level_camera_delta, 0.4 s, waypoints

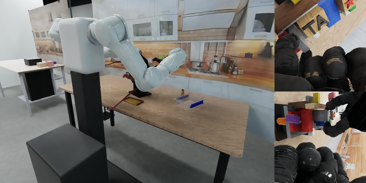R 124 210 1160, -88 -7 47, -29 -71 -65, 68, tips -30 -111 196, -30 -195 196, 6 -121 124, 17 -127 123, 27 -118 106. L 52 273 1207, -2 100 6, 78 -2 62, 23, tips -3 119 195, -10 156 199, 3 115 136, 20 117 137, 34 114 113. Camera 485, 0 34 94, 100 0 0

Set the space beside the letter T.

R500500500500500500502t500500500i500500500m500500500r500500500 L495502503500500500477t500500500i500500500m500500500l500500500
